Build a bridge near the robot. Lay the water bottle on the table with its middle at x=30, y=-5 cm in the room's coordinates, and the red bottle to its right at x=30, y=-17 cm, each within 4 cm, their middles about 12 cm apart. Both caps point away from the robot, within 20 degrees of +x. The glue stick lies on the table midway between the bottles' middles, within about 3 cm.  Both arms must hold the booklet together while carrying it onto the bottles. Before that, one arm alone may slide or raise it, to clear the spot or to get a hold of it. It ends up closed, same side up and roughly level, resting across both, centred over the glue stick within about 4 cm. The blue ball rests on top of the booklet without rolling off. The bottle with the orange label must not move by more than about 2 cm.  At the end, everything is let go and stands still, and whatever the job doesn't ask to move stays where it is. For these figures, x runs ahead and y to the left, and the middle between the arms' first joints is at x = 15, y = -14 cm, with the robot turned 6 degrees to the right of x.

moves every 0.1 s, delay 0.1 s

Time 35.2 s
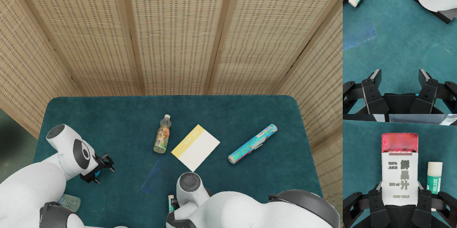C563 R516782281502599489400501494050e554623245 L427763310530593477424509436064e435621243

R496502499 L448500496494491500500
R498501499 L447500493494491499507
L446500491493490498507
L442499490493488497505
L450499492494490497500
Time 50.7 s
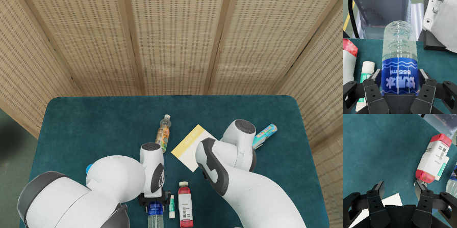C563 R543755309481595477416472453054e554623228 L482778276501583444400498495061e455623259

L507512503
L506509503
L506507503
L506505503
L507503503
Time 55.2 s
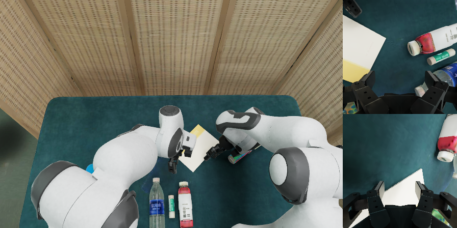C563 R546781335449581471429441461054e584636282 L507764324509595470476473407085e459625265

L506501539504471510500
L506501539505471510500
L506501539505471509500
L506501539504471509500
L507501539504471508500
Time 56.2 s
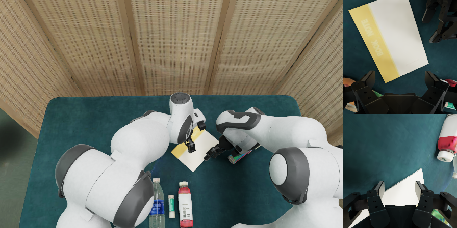C563 R546781335449581471429441461054e584636282 L518765347511598485544482412085e466630276

L498537526503483506500
L495539519502488505500
L494534515501492504500
L493527512501495503500
L494519510501496502500
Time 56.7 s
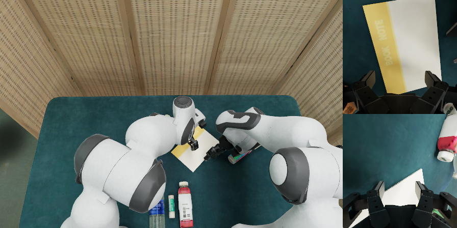C563 R546781335449581471429441461054e584636282 L519778352510599489557485419085e471636284

L495514509501497502500
L495510508501497501500
L496508508501497501500
L496507508501497501500
L496507507501497501500
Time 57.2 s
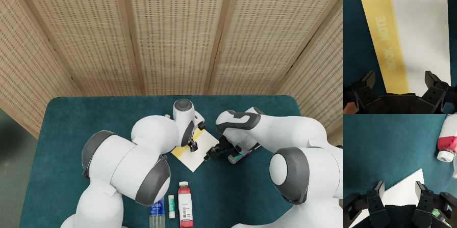C563 R546781335449581471429441461054e584636282 L519784353509599489558486420085e474640287

L496507507501497501500
L496505506
L497502506
L497499506
L497498506
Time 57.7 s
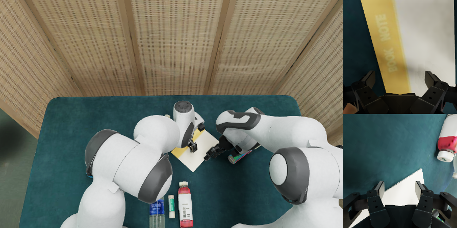C563 R546781335449581471429441461054e584636282 L518787353508599489558487420085e475641289

L497497506
L496497506
L496498505
L495498504
L496499503
L497499501
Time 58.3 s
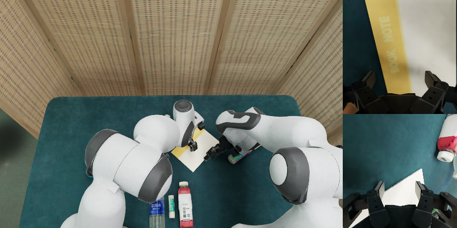C563 R546781335449581471429441461054e584636282 L518786355508599490560487421085e475641289

L498499500
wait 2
R500502500 L500502500
R501504501 L501505500499501500500
R501506502500501500500 L502508500
R502509503 L503511501499502500500
R502511504 L504513502
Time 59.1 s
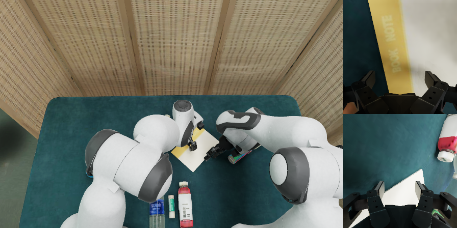C563 R546781335449581470429441461054e584636282 L518787355508599490560487421085e475642289

R503512505501502500500 L505513502500503500500
R503513506 L507511500
R503513506 L509507497500503499500
R503510505 L511505495
R502508504 L512504493
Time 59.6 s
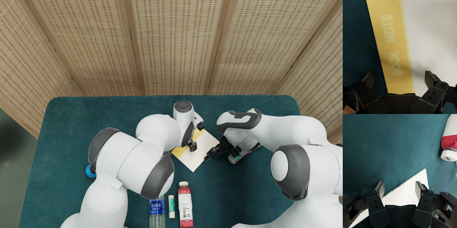C563 R546784335448580471429441462054e585637284 L518789355508599489560487421085e476643291

R502506504 L515504491
R502506504 L516504489
R502506504 L517504487
R502506504 L516504487
R502506504 L514504487
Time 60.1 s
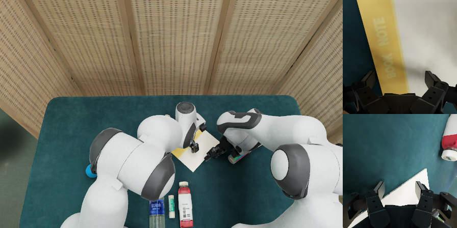C563 R546784336448580471429440462054e586638284 L521789353508599489559487420085e476643290

R502505504 L513504487
R501504503 L512504487
R501502502 L511504487
L509501488
L508497488
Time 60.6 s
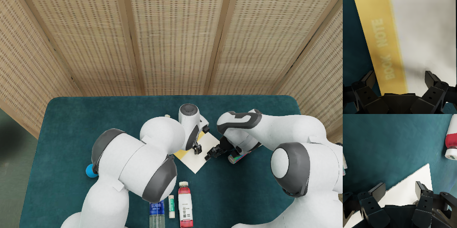C563 R547786336448581472428441463054e586639285 L524789352508599489559487420085e478643290

R498498500 L507494489
R498498500 L507491489
R497498500 L507489489503500496500
R497498500 L508487489506500493500
R497498500 L507486488508499490500
